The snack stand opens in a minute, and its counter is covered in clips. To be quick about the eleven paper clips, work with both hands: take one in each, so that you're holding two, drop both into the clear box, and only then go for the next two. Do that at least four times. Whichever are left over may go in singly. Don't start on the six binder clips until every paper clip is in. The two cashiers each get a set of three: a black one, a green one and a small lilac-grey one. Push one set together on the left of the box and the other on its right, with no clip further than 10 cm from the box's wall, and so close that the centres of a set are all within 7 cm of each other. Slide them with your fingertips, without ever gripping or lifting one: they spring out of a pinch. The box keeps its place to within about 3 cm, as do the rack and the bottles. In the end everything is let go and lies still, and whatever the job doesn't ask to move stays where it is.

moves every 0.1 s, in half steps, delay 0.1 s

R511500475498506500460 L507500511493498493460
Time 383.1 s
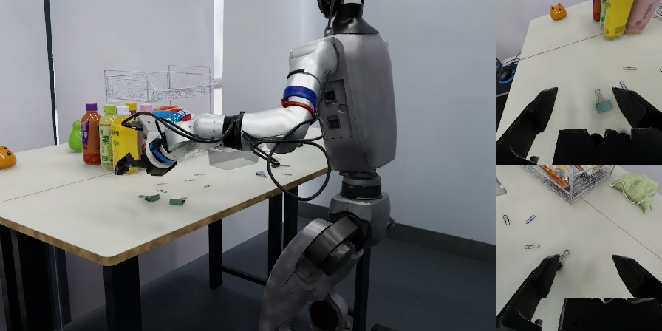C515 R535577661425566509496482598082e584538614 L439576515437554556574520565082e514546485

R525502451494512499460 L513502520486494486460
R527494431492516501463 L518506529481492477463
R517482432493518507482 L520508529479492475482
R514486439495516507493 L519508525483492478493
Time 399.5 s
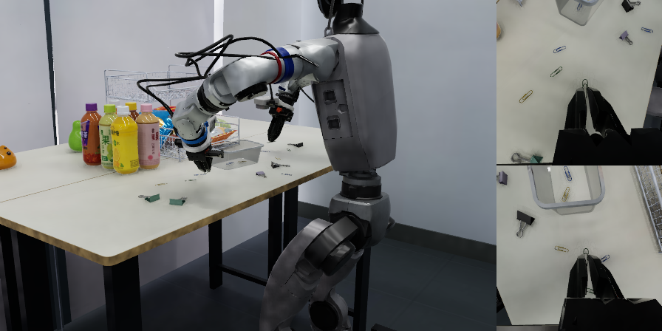C515 R514581619465590475444501583006e572529620 L476581542517578560597498476007e497522486

R497496494 L497490508
R497496496 L495490505
R497496496 L496490503
R498498498 L497492504
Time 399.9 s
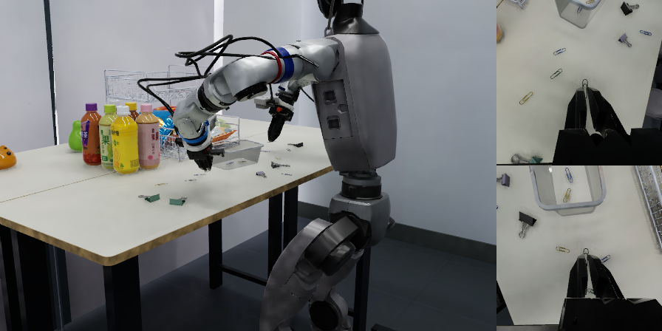C515 R514581619465590474444502583006e572529620 L476581542516578560597498476007e497522486

L499494504
hold
hold
hold
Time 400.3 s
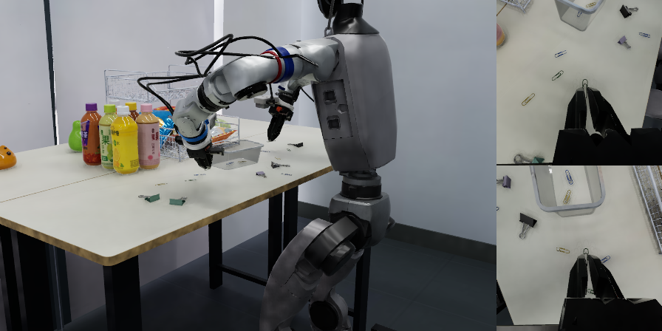C515 R514580619464590474444502583006e572529620 L476580543516578561597498476007e497522486

hold
R488484486497496506494 L506492527500504500495
R477468475495492509494 L513482556500510500495
R477470475493492509494 L515486550498510500495
R475466473493492509494 L520492545494510497495
R472464468490492511494 L523490554494512497495
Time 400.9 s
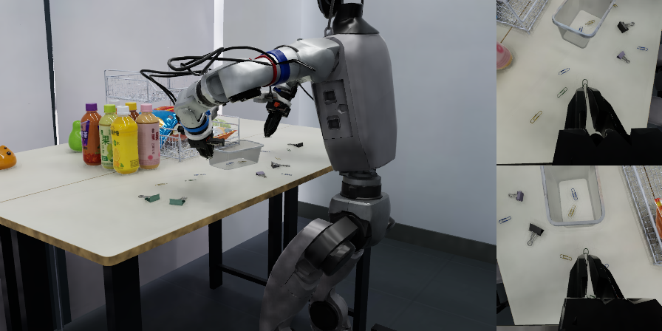C515 R511576615461587469440502580006e571529620 L477576552518576562596500472007e495524490

R468458466490490513494 L524486566496512497495
R467462463490490513494 L522488561496512497495
R463466461490490513494 L522490563494512497495
R465470461490490513494 L522490563496512497495
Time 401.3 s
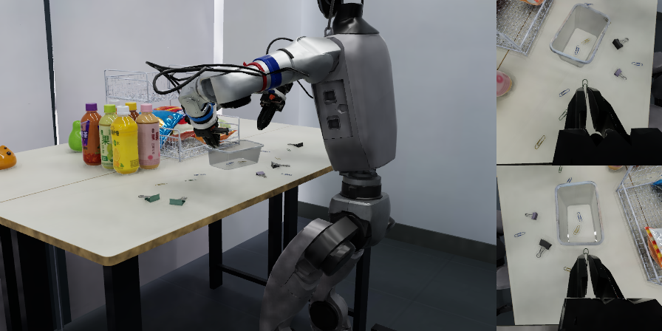C515 R505570609457582462435502576006e568529620 L480571564523576561593500464007e490527497

R465486463490490513494 L518496565494512499495
R463502461488490513494 L517500567494512499495
R461510462490492511494 L515500567496512501495
R471526476493494509494 L513516556496510501495
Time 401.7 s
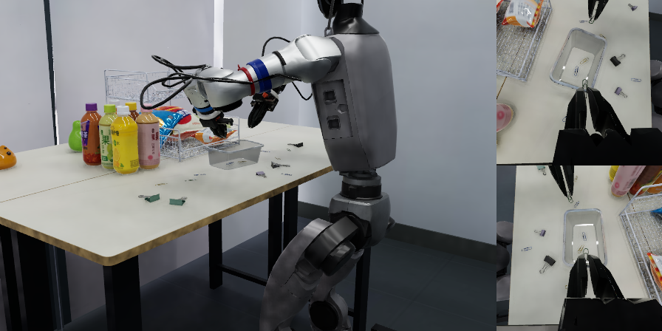C515 R499567600454575452430503571006e564531619 L484569577529575559590499457007e486530508

R481536487495494507494 L510526546496510501495
R487536492495494507494 L507530537498508502495
R491532495497494506494 L506524531498508502495
R493526495497496504494 L506518527500508502495
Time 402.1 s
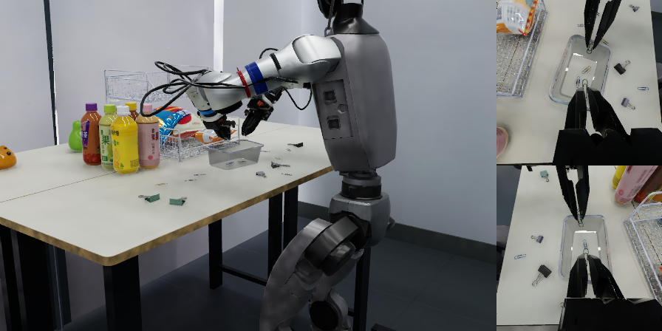C515 R495572597452570447428502569006e561535616 L486573585533576556588497453007e486533517

R495522495498496502494 L505512525499506504495
R499520496498496502514 L504514517499506504514
R501520496498496502514 L504514513499506504514
R501518496498498502511 L505516509500506502511
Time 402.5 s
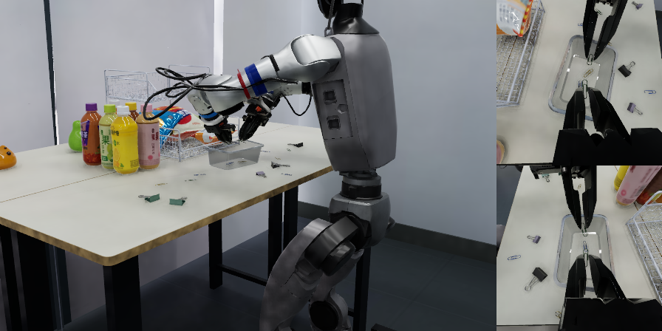C515 R494575597451567445426502567013e560537615 L486575588533576556587498451013e486534521

R499518496 L507516509500506502500
R498518498500498500500 L507516509500506502500
R500512498 L507512505500506502500
R502508498 L506508503
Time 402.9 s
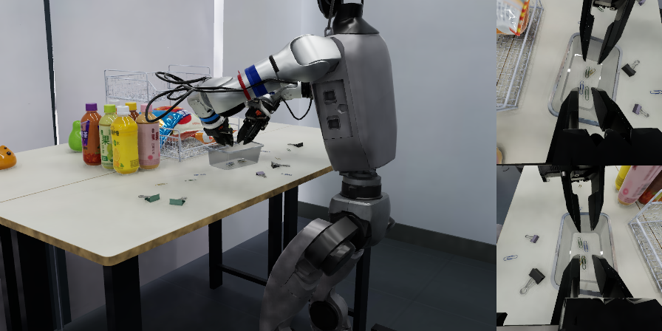C515 R493577596451566444426502567020e560539614 L486577589534576556586498450019e487535522

R503506496 L508504503
R504506497 L506504503
R502506498 L508504503
R502504498 L508504503
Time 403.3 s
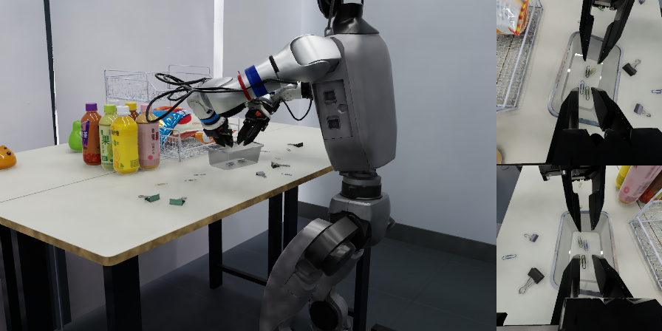C515 R494578596451567444426502567020e560539614 L486578589534576555586499449019e487535522

L506502503
hold
hold
hold
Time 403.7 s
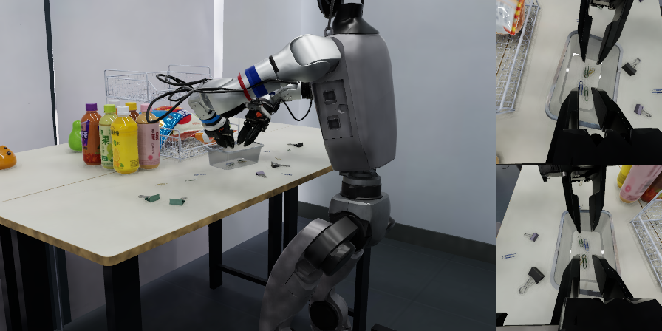C515 R494578596451567444425502566020e560539614 L487579590535576555585498448019e487535523

hold
R509486509504492497512 L495488495496506501512
R517474520511484491512 L490478487493512505512
R530462534518474486506 L481472477489518509507
R539462541522470485500 L474472468485520510500
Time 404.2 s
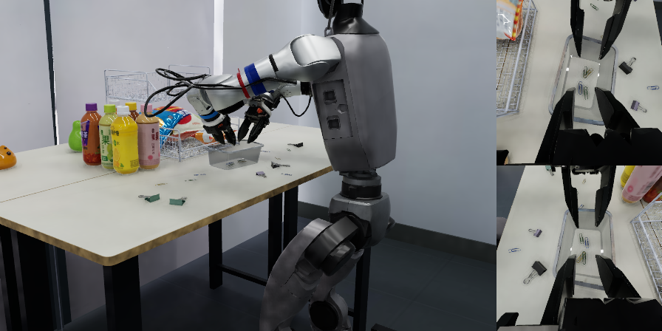C515 R496576598457570443421501562031e560536615 L486576589536578551582499443030e486533524

R546472548524468483500 L471476464484522512500
R549480555524468483500 L469480460484524512500
R551492559526468485500 L467488457484524512500
R552500561528468488500 L465492457486524512500
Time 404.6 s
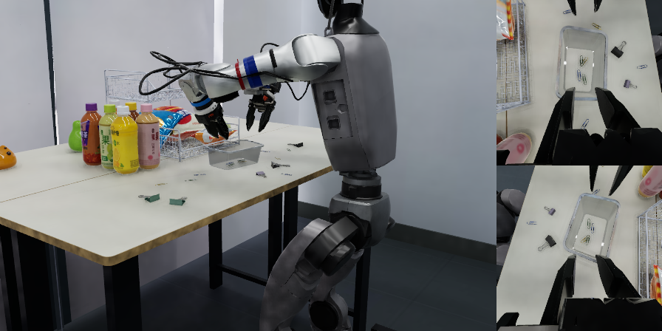C515 R503570606475581447410501545031e559529619 L482571583537584538573499432031e484527524

R550508561528468490500 L463502457486522514500
R550512561527468492500 L463508457488522515500
R548520561529468492500e507474507 L465518459488524517500
R548524561531468494500e509474507 L465522459488524517500
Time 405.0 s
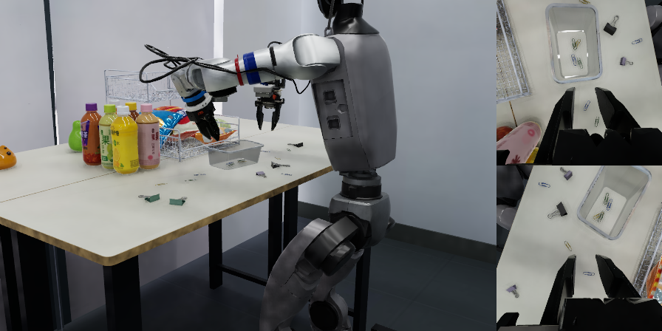C515 R512572616490590458403501526031e560526620 L477571576535590526562499421031e484525524

R549530557529470494500 L469530464490524517500
R550536551527470495500 L474532468490524517500
R533522539521480497500 L483524480492516511500e499492506
R530522534518484498500 L487526480493512509500e499492506
